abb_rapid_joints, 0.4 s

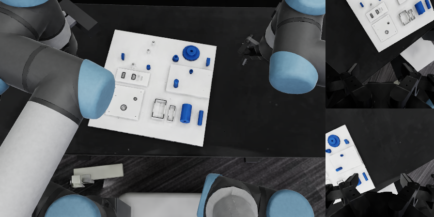R joints -197 -112 121 -101 -91 18, 356 -219 273, 3 -3 -100, -57 -82 0, 85. L joints -204 -117 116 -89 -90 18, 328 248 326, 1 -1 -100, -68 -74 0, 85. Camera -11 56 971, 36 -2 -93, -3 -100 1
T_ROB_R: MoveAbsJ [-196.5,-112.5,121.3,-100.8,-90.9,18.4], vmax, fine, tool0;
T_ROB_R: g_MoveTo 84.9;
T_ROB_L: MoveAbsJ [-204.4,-117.2,115.5,-88.9,-90.2,18.2], vmax, fine, tool0;
T_ROB_L: g_MoveTo 85.0;

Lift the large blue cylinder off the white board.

T_ROB_R: MoveAbsJ [-183.2,-104.7,132.2,-124.7,-94.7,22.9], vmax, fine, tool0;
